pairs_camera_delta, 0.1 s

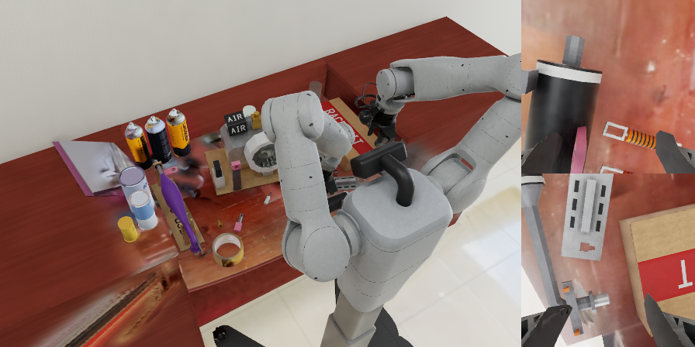R 359 -110 1366, -4 54 84, -25 -82 51, 50. L 165 67 1381, -14 62 77, -58 -68 44, 62. Camera 1178, 0 -65 -76

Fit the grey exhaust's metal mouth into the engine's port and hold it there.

R: position x=+0 y=+0 z=+0 grip=+1 | L: position x=+48 y=+13 z=+9 rotation rx=-2.0 ry=+11.8 rz=+3.7 grip=-1
